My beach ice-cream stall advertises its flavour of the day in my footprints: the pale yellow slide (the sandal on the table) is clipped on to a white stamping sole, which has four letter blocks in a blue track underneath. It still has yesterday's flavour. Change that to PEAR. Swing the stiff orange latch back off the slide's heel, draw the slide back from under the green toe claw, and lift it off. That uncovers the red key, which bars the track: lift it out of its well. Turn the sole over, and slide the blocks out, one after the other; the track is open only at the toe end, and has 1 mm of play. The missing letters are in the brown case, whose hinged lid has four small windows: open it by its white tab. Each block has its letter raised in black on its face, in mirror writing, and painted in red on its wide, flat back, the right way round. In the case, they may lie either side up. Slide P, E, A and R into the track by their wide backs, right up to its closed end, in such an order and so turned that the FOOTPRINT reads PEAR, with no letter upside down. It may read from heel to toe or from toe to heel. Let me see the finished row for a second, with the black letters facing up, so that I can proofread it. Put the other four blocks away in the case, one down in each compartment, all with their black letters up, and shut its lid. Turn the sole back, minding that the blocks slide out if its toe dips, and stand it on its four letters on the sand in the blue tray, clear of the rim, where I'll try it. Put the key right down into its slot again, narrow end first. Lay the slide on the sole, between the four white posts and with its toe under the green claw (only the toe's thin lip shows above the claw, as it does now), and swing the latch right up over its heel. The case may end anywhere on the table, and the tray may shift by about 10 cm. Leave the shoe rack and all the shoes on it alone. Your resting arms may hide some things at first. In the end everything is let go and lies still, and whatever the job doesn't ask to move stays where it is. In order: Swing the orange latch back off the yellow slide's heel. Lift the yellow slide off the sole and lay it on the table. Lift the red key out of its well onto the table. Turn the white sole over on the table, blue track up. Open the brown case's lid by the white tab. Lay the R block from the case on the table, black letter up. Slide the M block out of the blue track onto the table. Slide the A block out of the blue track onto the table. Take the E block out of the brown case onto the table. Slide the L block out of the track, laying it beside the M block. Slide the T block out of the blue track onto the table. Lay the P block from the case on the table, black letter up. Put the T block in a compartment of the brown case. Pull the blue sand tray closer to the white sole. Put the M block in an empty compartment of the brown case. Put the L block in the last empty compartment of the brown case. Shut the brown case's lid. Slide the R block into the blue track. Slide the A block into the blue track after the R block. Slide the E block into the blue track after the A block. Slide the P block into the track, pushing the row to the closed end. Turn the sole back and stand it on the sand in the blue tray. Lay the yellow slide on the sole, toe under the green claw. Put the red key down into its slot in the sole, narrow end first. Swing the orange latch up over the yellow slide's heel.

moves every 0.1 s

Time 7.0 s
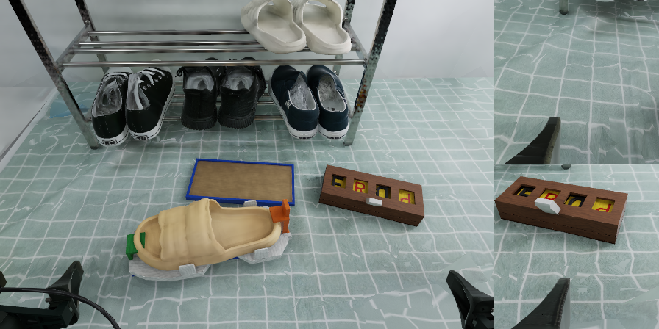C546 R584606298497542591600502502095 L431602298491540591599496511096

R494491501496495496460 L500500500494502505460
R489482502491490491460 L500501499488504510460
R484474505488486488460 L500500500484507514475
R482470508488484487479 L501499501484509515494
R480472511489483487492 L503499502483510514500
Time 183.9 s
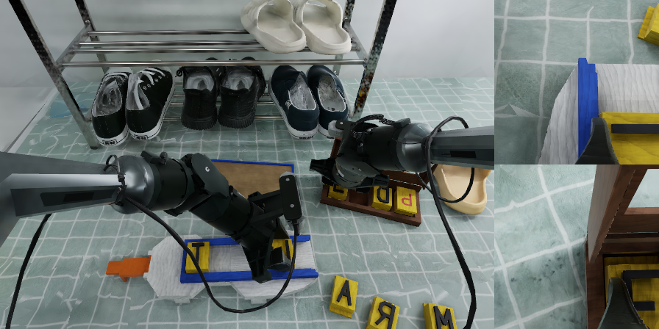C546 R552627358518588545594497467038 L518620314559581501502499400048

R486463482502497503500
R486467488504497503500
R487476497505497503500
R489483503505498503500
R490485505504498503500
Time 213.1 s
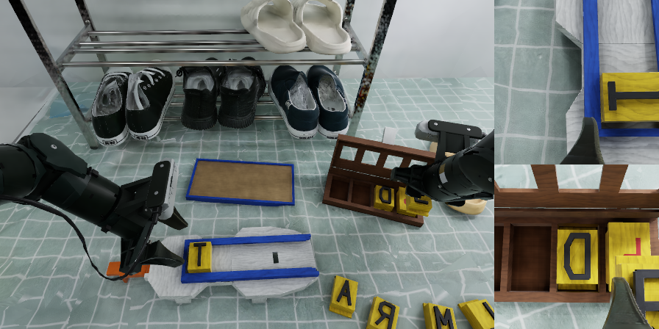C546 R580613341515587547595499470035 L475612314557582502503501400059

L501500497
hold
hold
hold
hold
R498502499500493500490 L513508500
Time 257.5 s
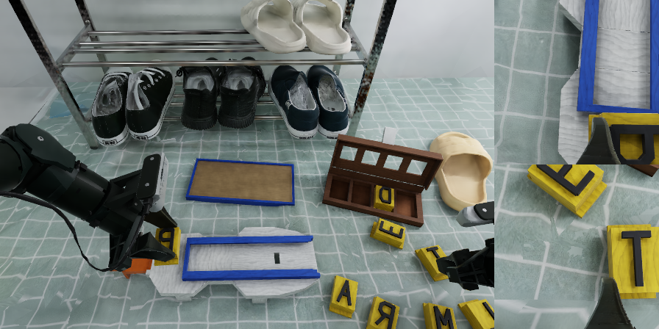C546 R586622311491587548598501518047 L471610313555584501507497400047

L496502499503507501490
L497502499502504500490
L498501499
hold
hold
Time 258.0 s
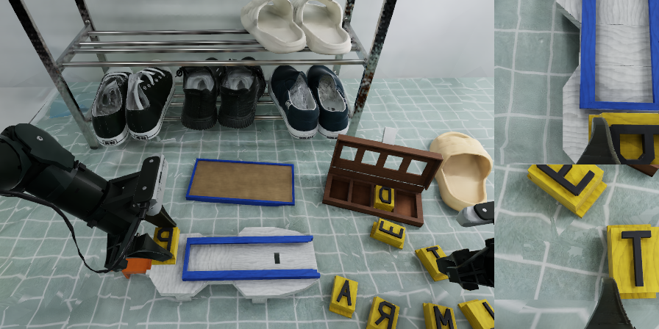C546 R586622311491587548598501518047 L471610314554584502502500400047

hold
hold
hold
hold
R498504508 L512499509499502501490
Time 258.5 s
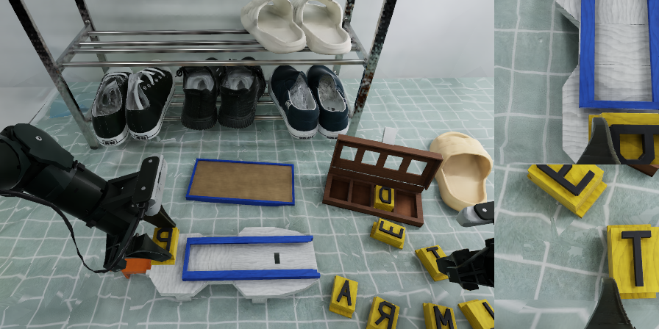C546 R586622311491587548598501518047 L471610314555584501502500400048

R496508516500499500500 L523497519499503501490
R495509523 L531494527500504501490
R496507519 L524495522500503501490
R498505513 L526496520501503502490
R499506508 L531497519501503502490
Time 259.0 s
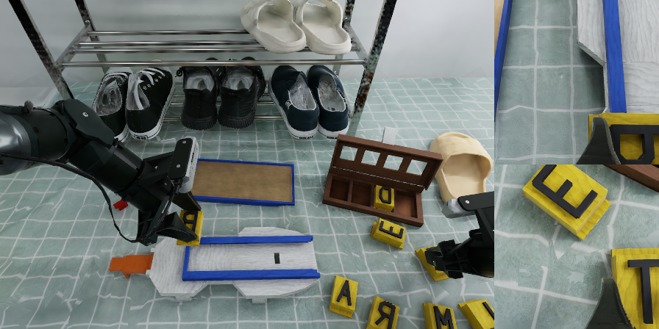C546 R585625316490588547598502518047 L481609322554584496496498400048

R498507506 L538496521501503501490
R499506504 L528496518
R499506502 L530497516502501501490
R499508500 L535497515502502501490
R499510498 L542497516502503500490
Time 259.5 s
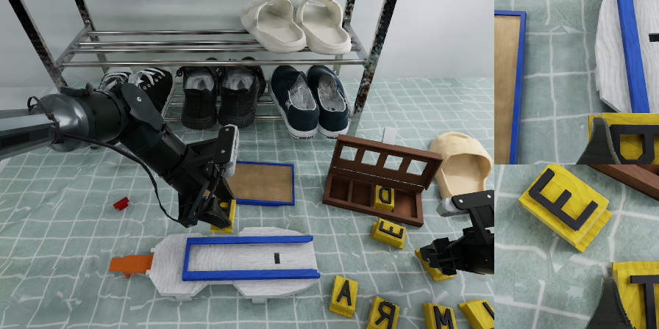C546 R584627319490587549598501518047 L495609327553585493490498400048

R500508497 L531497513
R500506497 L532497510502501500490
R500504496 L537497508503501500490
R500504496 L544496508503502499490
R500503496 L534497507
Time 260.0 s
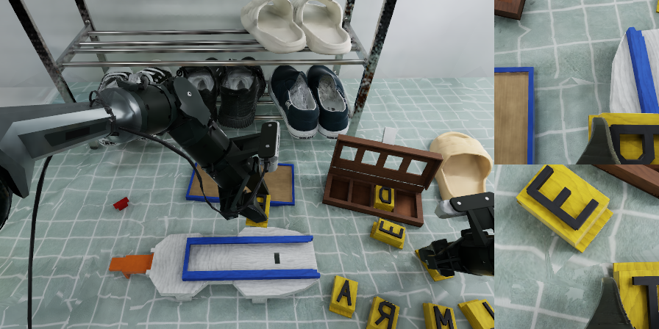C546 R584628319490587549598501518047 L509609329553584490486497401048

R500503496 L534497504502501499490
R499503497 L538498502502501499490
R499502498 L545498499502501498490
L534497500503500498490
L534498499503500498490
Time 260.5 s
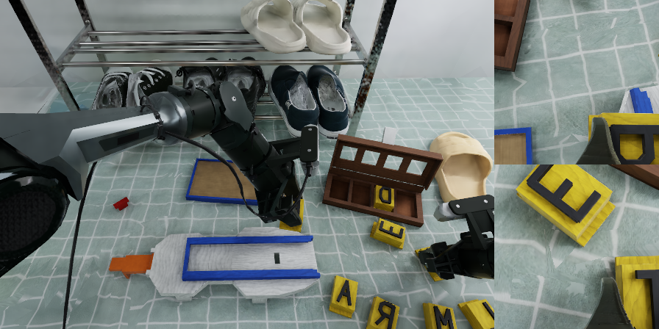C546 R584629318491587548598500518047 L523610328553584488482497402048

L538498498503501498490
L545498497502501497490
L535497497502500497490
L534500496502500497490
L537502496502500497490
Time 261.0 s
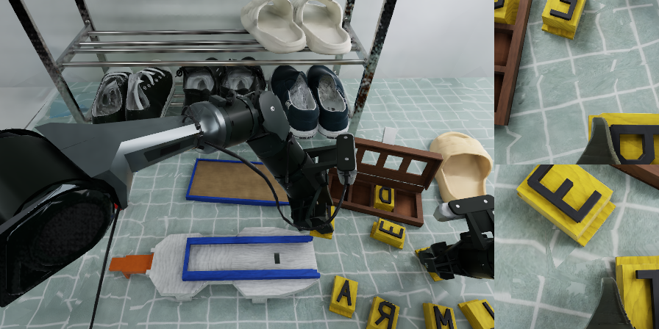C546 R584629318491587548598500518047 L536612325554583486479497402048

L544503493502501497490
L535500495502500497490
L528503496502500497490
L524507497503500497490
L518515500503499497490
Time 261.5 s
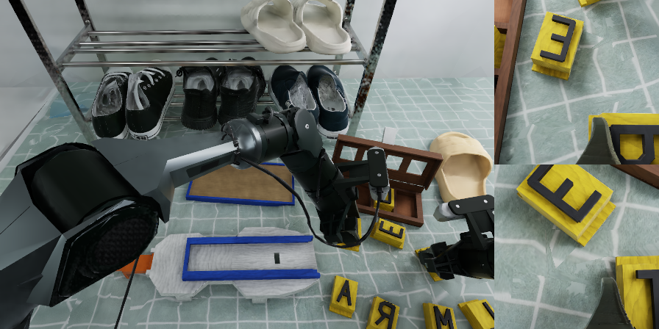C546 R584629318491587548598500518047 L547617322555582484476497403048

L513518500502499498490
L508518501502499498490
L506515501502499498490
L506512500502499498490
L506509501502498498490
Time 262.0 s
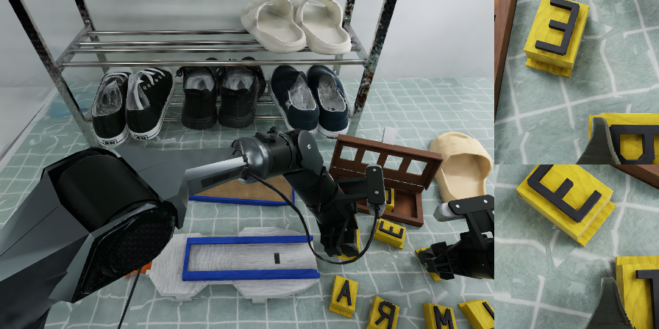C546 R584629318491587548598500518047 L548625322555582485476498403048

L506506501501498498490
L506505500
L506505500
L505505500
L505505500
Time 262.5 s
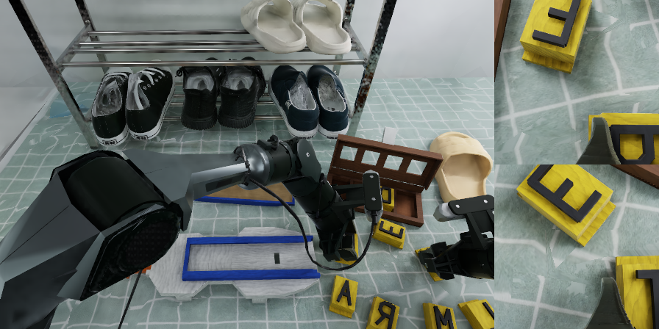C546 R584629318491587548598500518047 L548629322555582485477498403048

L505502500
L505500501
L505497501
L505496501
L505496501
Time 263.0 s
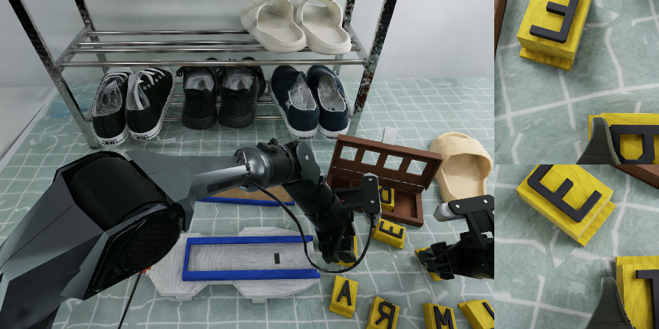C546 R584629318491587548598500518047 L548630322555582485477498403048

L505496501
L505496500
L503497499
L502498500
L501498500
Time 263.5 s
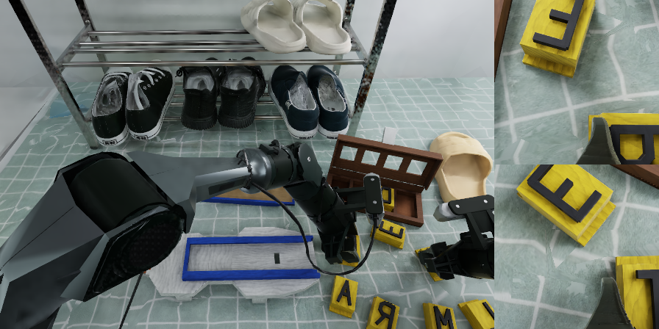C546 R584629318491587548598500518047 L550630322556582486478499402048

L500498500
L500498500
L500498500
L501498501
L500498501
L500499500
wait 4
R500500500500499500460 L500500500500500500514
R500500500500499500460 L500500500500500500512
R500500500500499501465 L500500500500500500508
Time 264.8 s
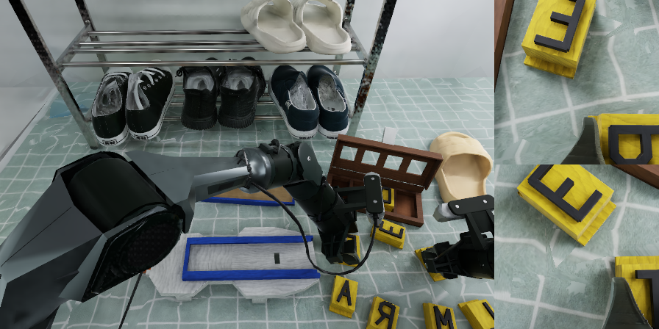C546 R584629318491587548598500519035 L550629322556581487478499402058

R500500500500500501465
R501500500500500500465
hold
hold
hold
L498485501
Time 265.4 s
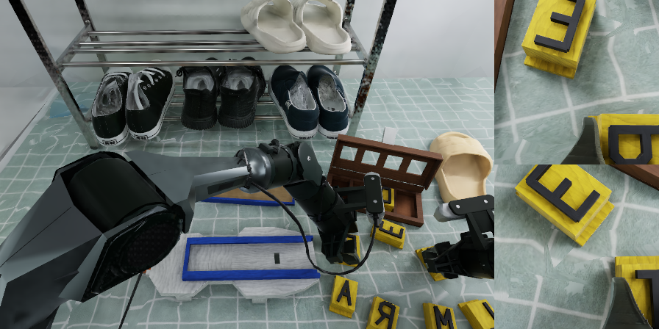C546 R584629318491587548598500519035 L550629322556581487478499402058

L496470501
L494459502
L494468503
R498487502 L491479505
R499485502 L492492504
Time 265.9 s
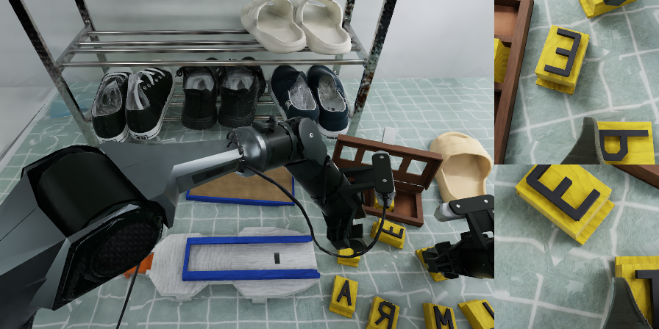C546 R584629317490588547598501519035 L550617322558580487478500403058

R500471503501502500490 L489494506501500502500
R500466506 L489493506
R500472511503505500490 L478494514501499504500
R499482514502506500490 L467497520501498506500
R498487516503507500490 L463500523501498507500
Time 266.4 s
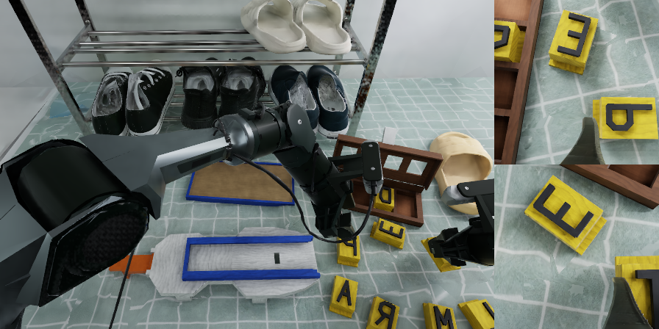C546 R584621319492588546599502514035 L544614326556582489479502402058

R497489521504509500490 L461502525502498507500
R496492525504511499490 L459505524501498508500
R497492529504513499490 L457507524501498508500
R496492531505513500490 L455508523501498509500
R496492531505513500490 L454508522501498509500
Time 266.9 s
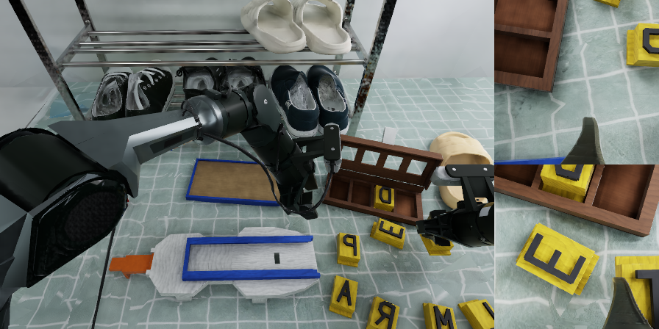C546 R584621325500589546600500500035 L531614336551586493483502402058

R494492531505513501490 L454508520501498509500
R494492531505513501490 L453507519501499509500
R493492530504513501490 L453507517500499508500
R493494527503513501490 L452507516500498508500
R493494525503512501490 L451506515499498509500
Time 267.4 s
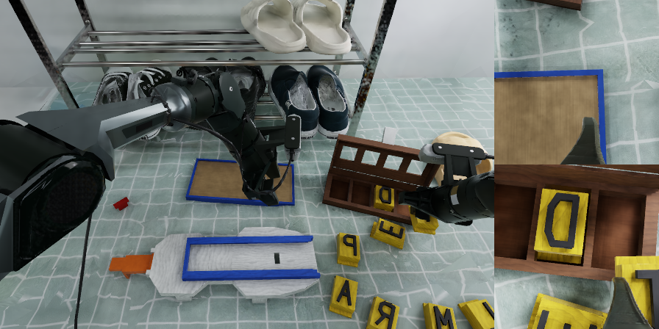C546 R583620337511588547598499478035 L512616345542591497486503401058

R494494523503511501490 L452506513499498509500
R494494521502509501490 L455505511499498508500
R494494516502507500490 L464504508499499506500
R495495510502503500490 L469504505499499506500
R495495506 L473504502498500506500
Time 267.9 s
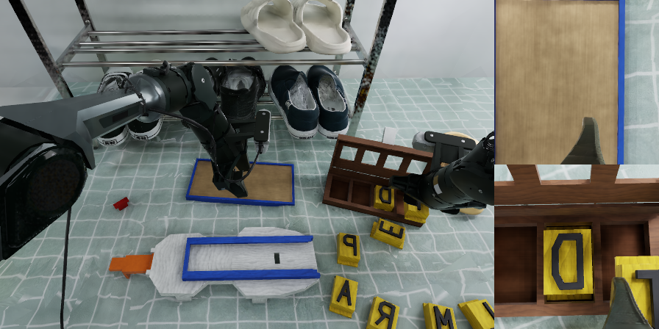C546 R582620342517588545594499467035 L499617350535593498489502401058

R496495505 L475503501498500505500
R496495505 L477503501498500504500
R495495505 L480503501499499504500
R496496504 L482503501499500504500
R497497503 L483503500499500504500
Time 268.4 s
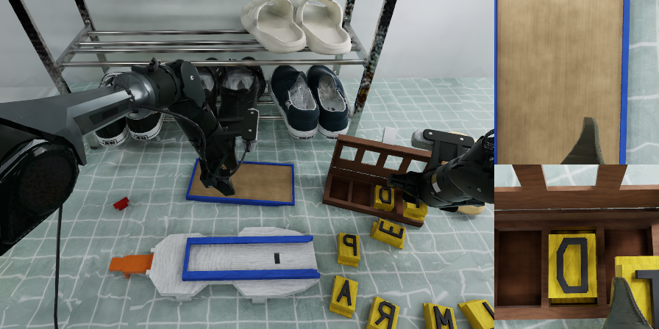C546 R582619343517587546595499468035 L493617351533595498490502401058

R499498501 L483503500499500504500
L483503500498500503500
L485503500498500503500
L488503499498500503500
L491503499
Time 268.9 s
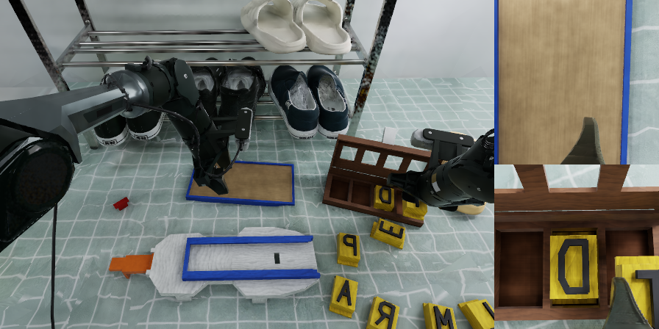C546 R582619343516587547595499468035 L490617352531595498490501400058

L493503499
L493503499
L493503499
L494502499
L496502500
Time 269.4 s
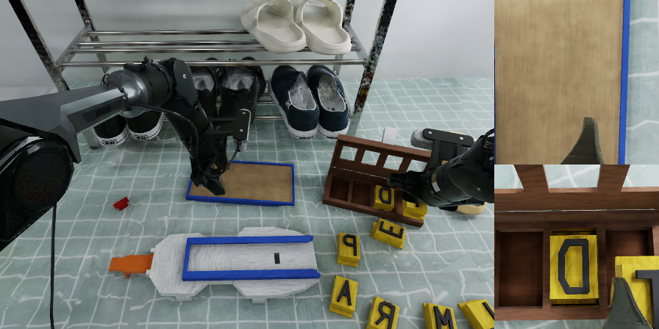C546 R582619343516587547595499468035 L489617351530596497490500400058

L498502500
hold
hold
hold
R500502504498500503490 L510512499500500500470
R502505508496500506490 L520523498500500499470
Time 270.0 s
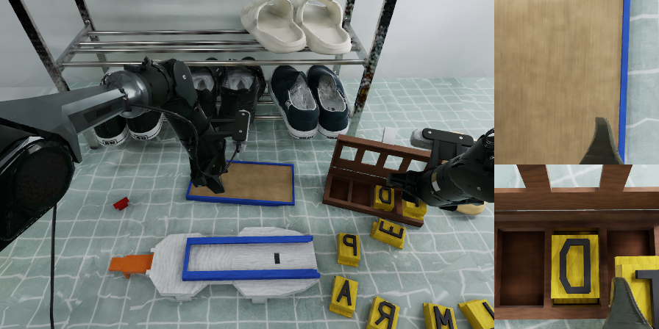C546 R581619343516587547595499468035 L489618351529596497490500400045

R502506511495500508490 L527531498500499499484
R503507509495501507490 L524525497
R503509510494500508490 L519520497
R504511512492500510490 L515517499
R503510508493500507490 L512517500
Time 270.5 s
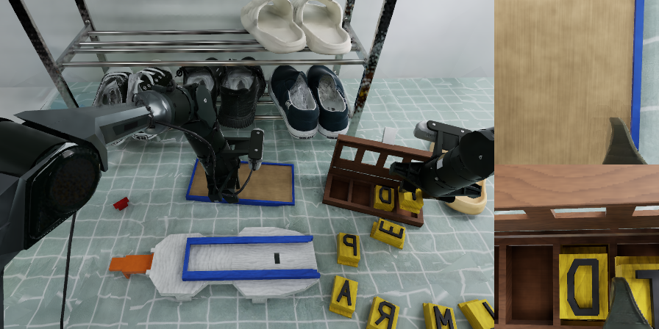C546 R582621348504591541594510468035 L495628350528596496489499401029

R502508503495500504490 L510518499
R502510499496500501490 L508512498
R503512500 L506506498
R504511502 L506502499
R505508504499501500490 L506502499
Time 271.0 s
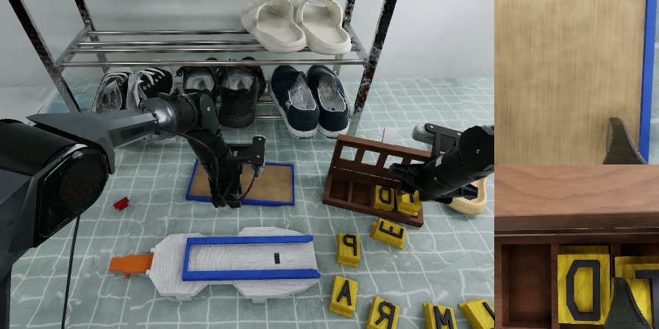C546 R582624348502593538594510469035 L496632350528596496491499400029

R505506505502501497490 L506502498
R503505506504501494490 L506502498
R501507503506502491490 L505502498
R498510499506501489490 L503502498
R498510497505501492490 L502502498
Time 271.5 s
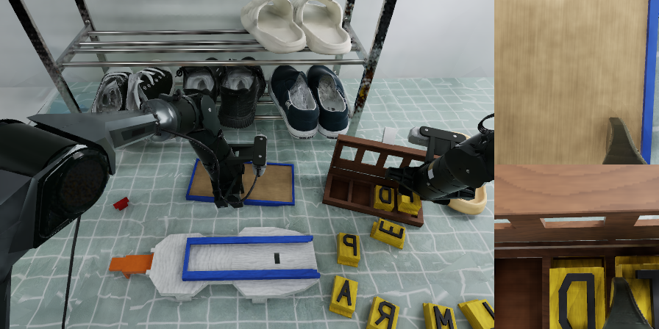C546 R583625349513589544595503468035 L497632350530595497491500400029

R499510498503501495490 L501502498
R499511498501501496490 L500501498
R500510498 L500501498
R501509498 L500501498
R501509497 L500501498
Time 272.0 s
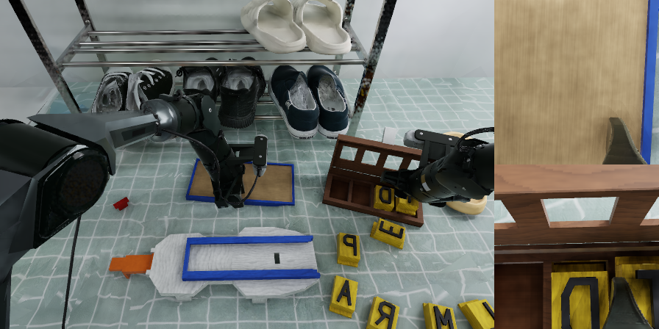C546 R583625350517586548594500467035 L497632350530595497491500400029

R501509496497500500490 L500501498
R501509496497500499490
R501509496497500500490
R501509496
R501509496
R500508497
R500507497
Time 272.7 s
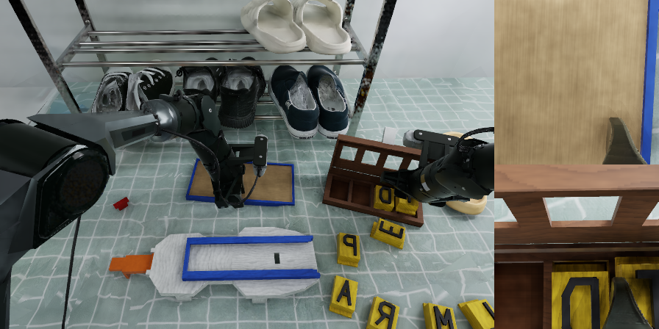C546 R583625350517586548595500468035 L497632350530595498491500400029

R500507496
R500507496
R500507496
R500507497
R501507497
R501507497
R500507497
R500507496
R500507496
R500495495 L500501500500501500472
R499483494 L500501500500501500472
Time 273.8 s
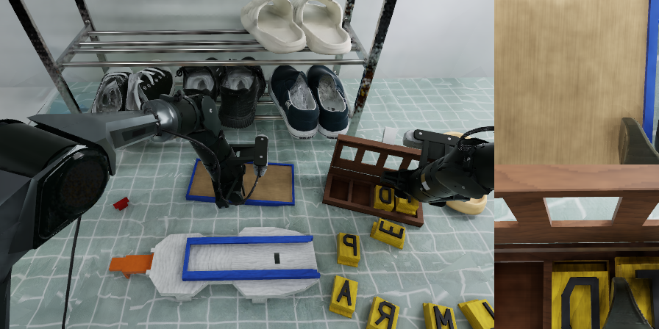C546 R583625350516587547595500468035 L498632350530595498491501400010

R497479483 L499501500500501500486
R495474475 L498501501
R496476482 L498501502
R499481492 L498501502
R500485500503500499490 L498501501
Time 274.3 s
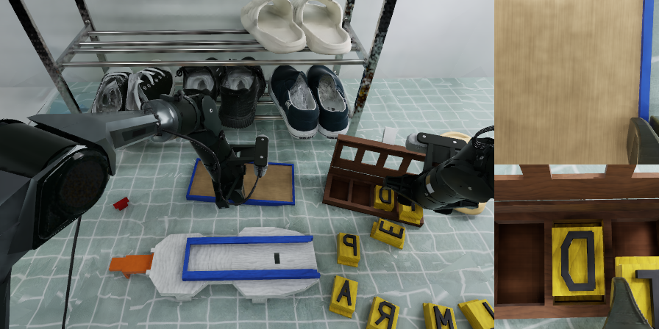C546 R581622343516589543594499467035 L498631350530595497491500400005

R501487502503500499490 L499501501
R502487502503501500490 L494501491
R502486503503501500490 L490501481
R501489502 L491501482
R500492502 L490501479
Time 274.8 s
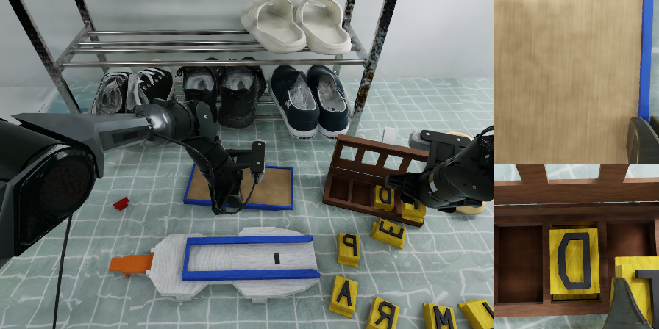C546 R581620342517588544594499467035 L496631347531595500490503401005

R500495503 L490501478
R500497503 L489501477497499502497
R500498502 L491501481497500502497
L492501484497500502497
L492501484497500501497
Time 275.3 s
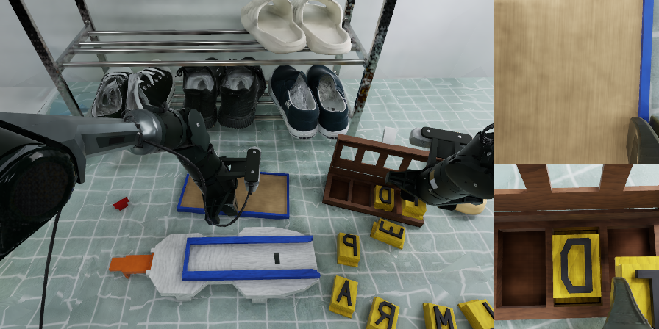C546 R581619343517588545594499467035 L494631342531595500490503401005

L492501484497500501497
L493501484497500501497
L493501484497499501497
L493502484497499501497
L494501487497499501497
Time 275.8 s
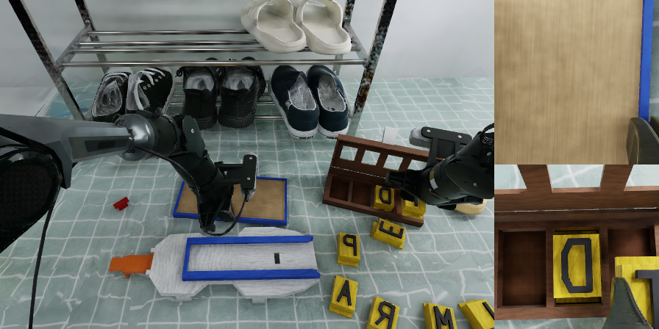C546 R581619343517588545594499467035 L492631339531595500490503401005

L495501489497500502497
L496501491497500502497
L496501492497500501497
L496501492497500501497
L496501492497500502497
L496501492497500501497
L497501494497500501497
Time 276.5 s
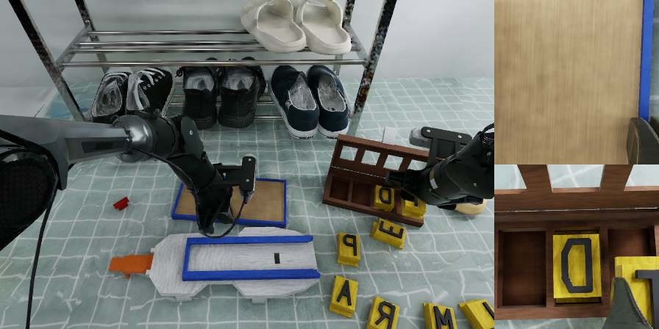C546 R581619343517588545594499467035 L492631338531595500490503401005

L498501495
L498501495
L499501496
L499501496
L499501497
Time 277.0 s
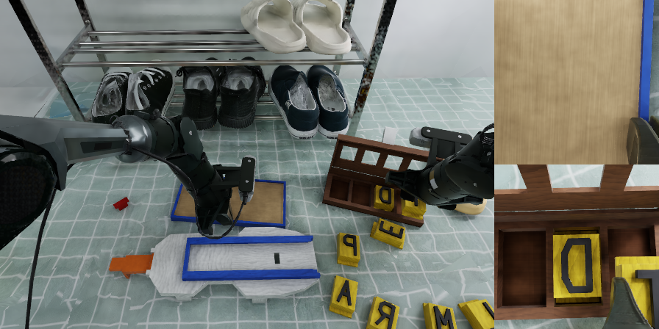C546 R581619343517588545594499467035 L492631337531595499490502401005

L499501498
hold
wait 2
R502504507498499505490 L500501500500499500519
R504508513495499509490 L500500500500499500519
R506512516493499512490 L500500501501500500512
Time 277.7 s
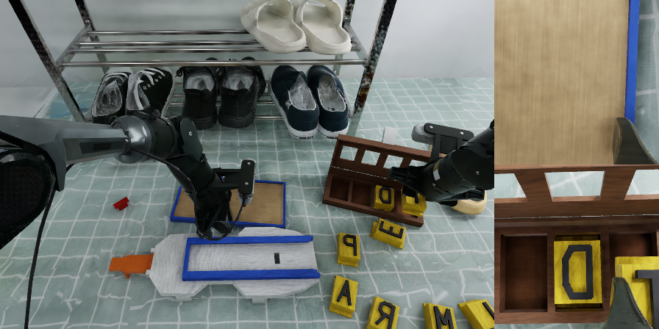C546 R582619345513589543595502467035 L491632334530595495490498401022

R505515516493498512490 L501500507503500500500
R503512510495499508490 L500485508503500500500
R502509505497499504490 L498470508503499500500
R502507501 L497457508503500500500
R503506500 L500459509504500498500
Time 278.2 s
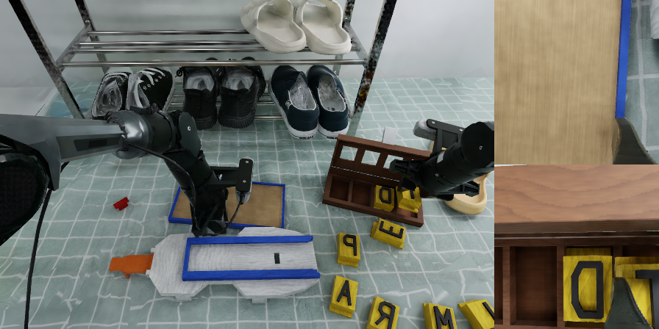C546 R582621349502592539594511469035 L489629333527596492490494401022

R504509500 L500459510506499496500
R504512501 L497461509507498495500
R504511502 L488462502506498492500
R504507505501501499490 L480465493505497490500
R504505505 L482470492504498489500
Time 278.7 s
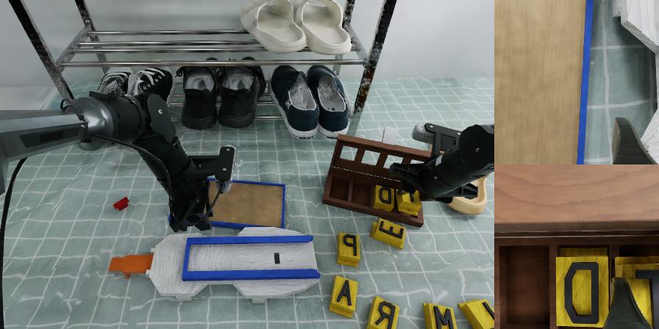C546 R583624349502593537594510469035 L482620328531595489492491401022

R504504505503501497490 L484473489505497488500
R503504505504501495490 L485475486507496486500
R502505504504501495490 L486476485507496486500
R500506501503500496490 L491478493508496489500
R499507499503500496490 L494480497509496490500
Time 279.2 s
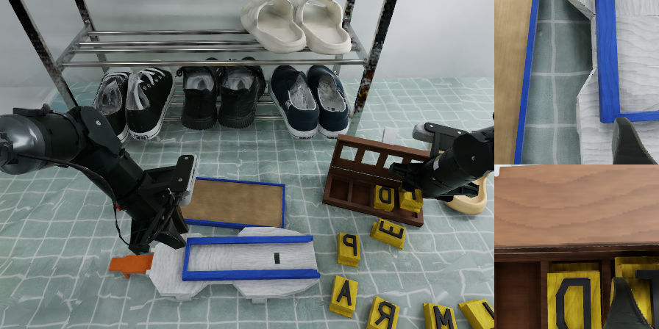C546 R584624350509591541594506467035 L474616318543590489496490401022

R498508498503500495490 L496481498510496491500
R497508498503500495490 L497482499510497491500
R497507499503499496490 L498483502510497492500
R497506499502499497490 L499484505510497494500
R497506498 L499484506509497495500
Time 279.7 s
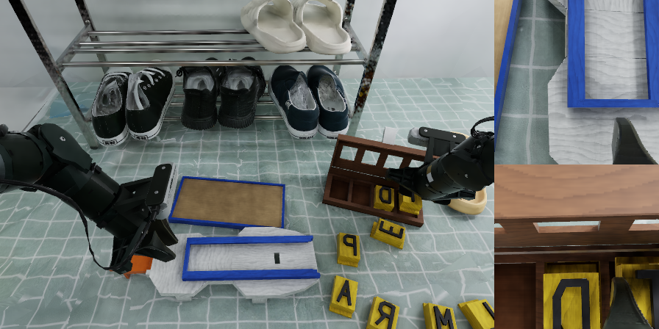C546 R584625350515588545594501467035 L471614312550586493500492400022

R497507498501500498490 L499484507509497495500
R497507497 L499485507509497495500
R497507498 L501485509509498496500
R497508498500499499490 L502486512508499497500
R497510497500498498490 L503486514508499498500
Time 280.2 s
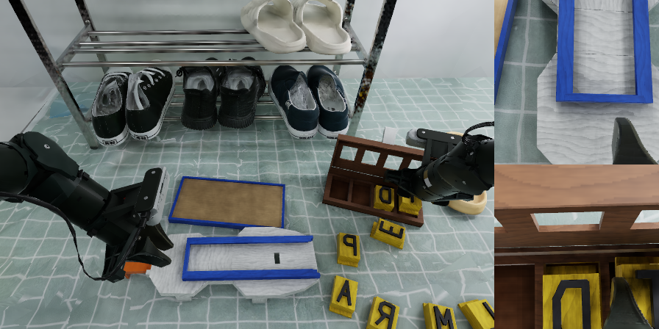C546 R584625350517587546594499466035 L470614310553585494501493400022

R497509497 L503487514508499498500
R497509497 L503487514508499498500
R497508496 L503487514508499498500
R497508496 L502488513507499499500
R497509496 L500492511505499499500
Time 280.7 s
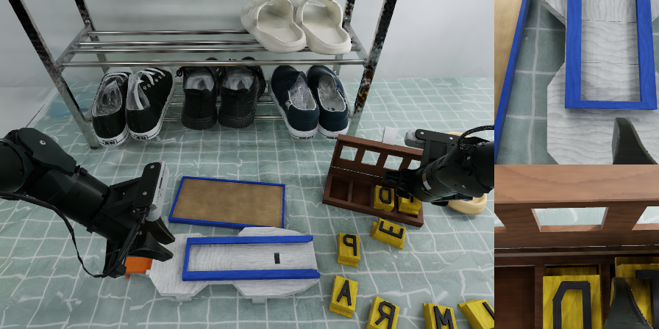C546 R584625350518586547594498467035 L471612311554584497501496400022

R497509496 L500495508504499500500
R497508496 L499498505
R497508496 L500499502
R498507496 L500500501
R498507496
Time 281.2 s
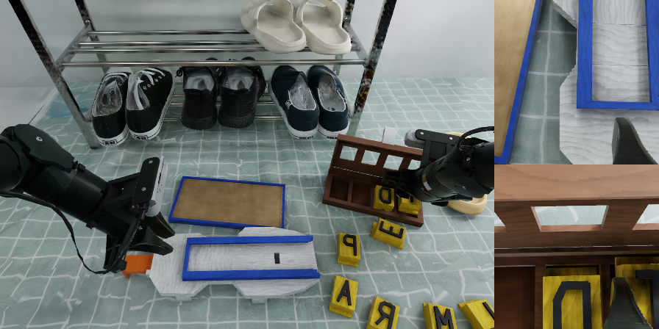C546 R584625350518586547594498467035 L471610313555584501502500400022

R498507496
R497507496
R497507496
R498507496
R498507496
R498507496
R498507496
R497495495 L500500500500500500540
R497483494 L500500500500500500540
R494479483 L500500500500500500540
R494474475 L500500500500500500538
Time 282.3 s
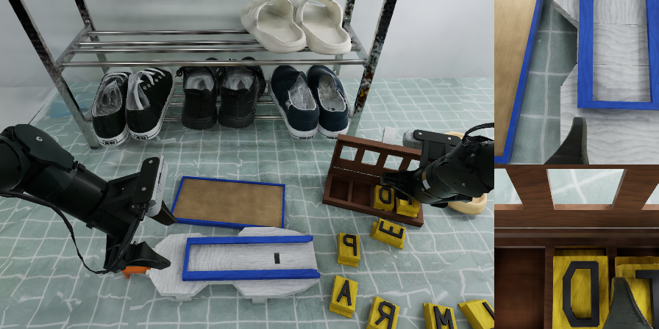C546 R582623347516588545595498469035 L471610313555584501502500400077

R498478482 L514506500499500500525
R501485491 L525511501499501500509
R502489499 L529513501
R503490500 L525516501
R503490501502502500490 L520516500
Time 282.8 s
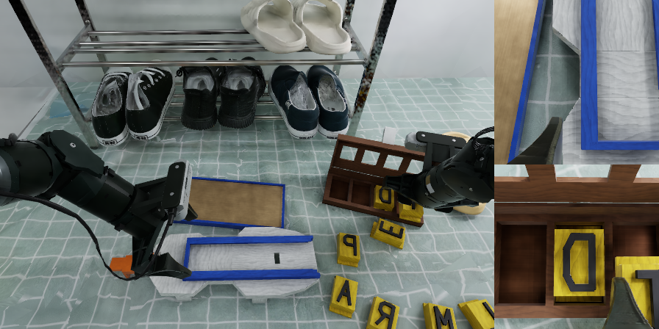C546 R581621343517588545595498469035 L478613314554584501500501400094

R503490501502502500490 L515515499498500500500
R502492501 L509516497
R501494501 L505516496
R501496502 L503516496
R500497502 L502512495
